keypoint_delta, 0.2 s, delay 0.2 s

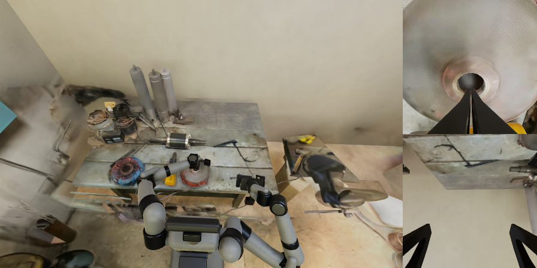R 248 850 389, 5 62 79, -100 -1 7, 89. L -40 1138 585, 0 100 0, -7 0 -100, 1. Camera 1218, 0 79 62, 100 -1 0

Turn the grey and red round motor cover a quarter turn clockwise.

L500518499498500486501500516
